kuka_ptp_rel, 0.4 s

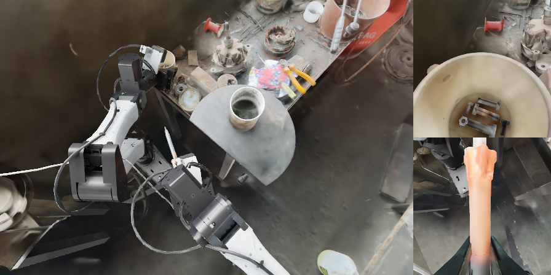R joints 87 64 60 -60 0 27, 14 27 185, 2 44 -90, 87 -45 -20, 18. L joints 41 54 19 4 22 12, 267 376 127, 85 24 -47, 27 -96 1, 79. Camera 9 -56 849, 22 20 -96, 67 -74 0

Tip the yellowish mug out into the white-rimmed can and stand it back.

R: GRIP(4.1)
L: PTP_REL {A1 -6.44, A2 -8.02, A3 7.58, A4 -14.85, A5 -1.42, A6 2.34}
L: GRIP(68.8)
